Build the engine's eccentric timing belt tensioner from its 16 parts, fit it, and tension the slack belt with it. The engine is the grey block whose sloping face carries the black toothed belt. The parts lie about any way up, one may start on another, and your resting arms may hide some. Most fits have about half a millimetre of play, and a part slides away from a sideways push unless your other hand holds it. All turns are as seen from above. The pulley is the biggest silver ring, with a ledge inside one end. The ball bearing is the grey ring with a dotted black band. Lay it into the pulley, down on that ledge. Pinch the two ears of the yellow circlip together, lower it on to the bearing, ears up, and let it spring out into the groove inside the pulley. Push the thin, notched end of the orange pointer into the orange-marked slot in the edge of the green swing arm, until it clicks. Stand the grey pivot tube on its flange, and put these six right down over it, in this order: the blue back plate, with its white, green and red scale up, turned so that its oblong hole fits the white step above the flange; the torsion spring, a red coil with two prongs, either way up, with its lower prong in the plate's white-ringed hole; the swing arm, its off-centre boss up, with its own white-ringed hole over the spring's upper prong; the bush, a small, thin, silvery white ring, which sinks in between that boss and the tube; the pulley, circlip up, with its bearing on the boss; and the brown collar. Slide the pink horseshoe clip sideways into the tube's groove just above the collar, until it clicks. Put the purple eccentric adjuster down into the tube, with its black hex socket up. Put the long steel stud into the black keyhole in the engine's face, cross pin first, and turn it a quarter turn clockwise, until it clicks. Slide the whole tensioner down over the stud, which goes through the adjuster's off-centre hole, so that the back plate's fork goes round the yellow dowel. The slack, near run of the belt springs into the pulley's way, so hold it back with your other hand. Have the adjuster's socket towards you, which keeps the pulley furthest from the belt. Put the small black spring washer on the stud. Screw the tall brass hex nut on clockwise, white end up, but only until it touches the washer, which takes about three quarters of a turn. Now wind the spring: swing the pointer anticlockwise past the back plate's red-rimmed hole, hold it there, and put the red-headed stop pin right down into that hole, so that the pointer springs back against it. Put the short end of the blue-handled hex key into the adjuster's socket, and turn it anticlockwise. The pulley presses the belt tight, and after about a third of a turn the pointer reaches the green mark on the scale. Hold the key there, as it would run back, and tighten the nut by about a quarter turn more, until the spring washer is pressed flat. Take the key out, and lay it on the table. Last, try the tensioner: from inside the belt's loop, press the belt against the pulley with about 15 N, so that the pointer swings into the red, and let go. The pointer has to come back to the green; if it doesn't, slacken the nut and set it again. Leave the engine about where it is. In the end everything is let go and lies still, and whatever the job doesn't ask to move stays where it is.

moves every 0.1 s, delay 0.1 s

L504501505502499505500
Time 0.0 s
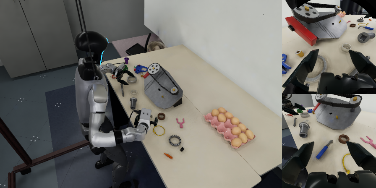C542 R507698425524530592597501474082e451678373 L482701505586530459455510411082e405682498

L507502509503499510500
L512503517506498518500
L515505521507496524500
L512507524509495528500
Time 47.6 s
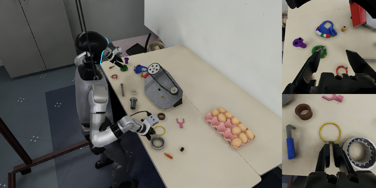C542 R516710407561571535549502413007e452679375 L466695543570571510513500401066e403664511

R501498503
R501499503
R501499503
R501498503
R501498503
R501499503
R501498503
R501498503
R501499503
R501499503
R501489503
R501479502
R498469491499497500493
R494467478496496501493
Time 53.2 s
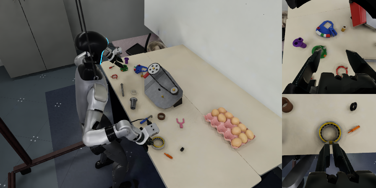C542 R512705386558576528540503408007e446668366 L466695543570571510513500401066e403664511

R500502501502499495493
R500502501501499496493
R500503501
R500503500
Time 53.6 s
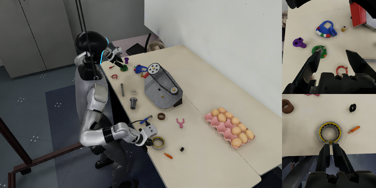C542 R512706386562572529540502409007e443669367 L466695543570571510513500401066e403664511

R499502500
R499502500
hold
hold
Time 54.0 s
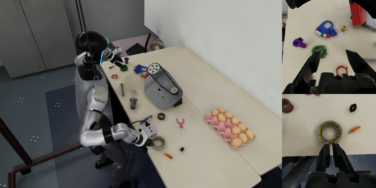C542 R512706386563572529541502409007e443669367 L466695543570571510513500401066e403664511

hold
hold
R499500500501500500527
R499500500501500500527
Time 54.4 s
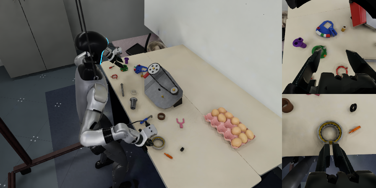C542 R512706386563572530541502409011e443669367 L466695543570571510513500401066e403664511

R500500500500500500519
hold
hold
hold
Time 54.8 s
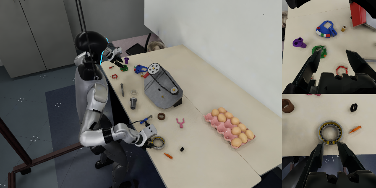C542 R512706387563572530541502409033e443668367 L466695543570571510513500401066e403664511

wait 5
R500490500
R500481500
R513477499495495507529
R524481497490490513529
R531489492486488520516
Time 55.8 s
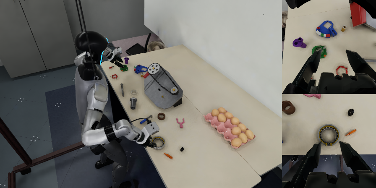C542 R517699386556578527548496412059e453662366 L466695543570571510513500401066e403664511

R528499489486489524500
R524504485484490525500
R519510479483490525500
R508519470480490527500
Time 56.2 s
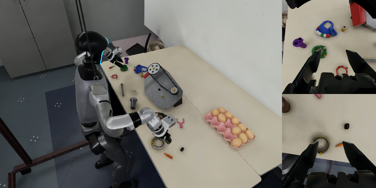C542 R529695386535591522563495422061e473648369 L466695543570571510513500401066e403664511

R498527461475489529500
R492526458474489527500
R495518461477489523500
R497511468482491517500
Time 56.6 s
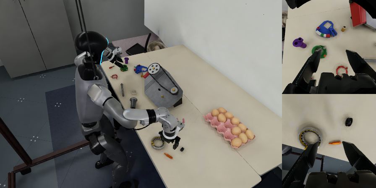C542 R531702379504600504575499434061e487649380 L466695543570571510513500401066e403664511

R499506474486493513500
R499500483492497507500
R500497491496499503500
R501496495
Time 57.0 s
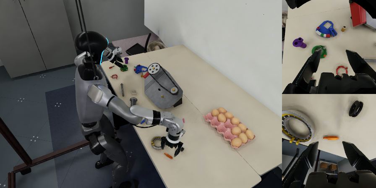C542 R530706373490599490580502440061e492652387 L466695543570571510513500401066e403664511

R502496498
R503496499
R503496500
R503496500
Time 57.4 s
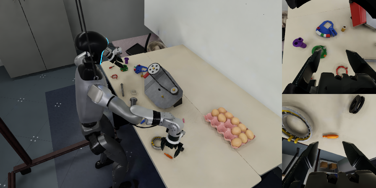C542 R530706372489599489580502440061e492652387 L466695543570571510513500401066e403664511

R502496500
R502496501
R502496501
R502496499
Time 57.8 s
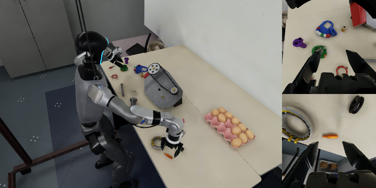C542 R530705372489599489580502440061e492652387 L466695543570571510513500401066e403664511

R502496499
R502496499
R502496499
R502496499
R502496499
R502496499
R502502499
R502508499499502499500
R501512498
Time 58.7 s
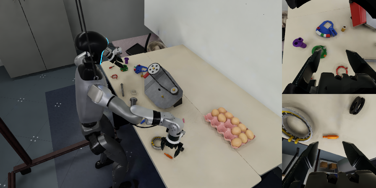C542 R530707372489599489580502440061e492653388 L466695543570571510513500401066e403664511

R501512499
R502509499
R502507500
R502503499
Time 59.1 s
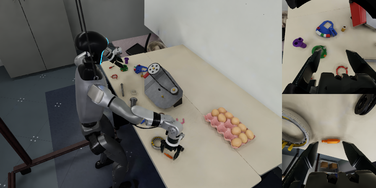C542 R530711372489599488579501439061e493656390 L466695543570571510513500401066e403664511

R502499499
R502499500
R502499501
R502498501
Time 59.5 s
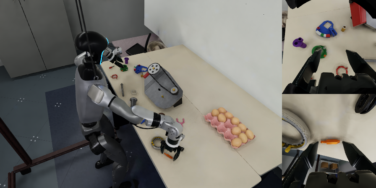C542 R530712371490599488579501439061e493656391 L466695543570571510513500401066e403664511

R502498502
R501499502
R502499502
R501499502
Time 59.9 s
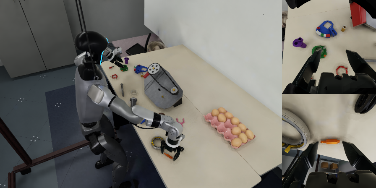C542 R530712371490599488579501438061e493656391 L466695543570571510513500401066e403664511

R501498501
R501498502
R502498501
R502498501
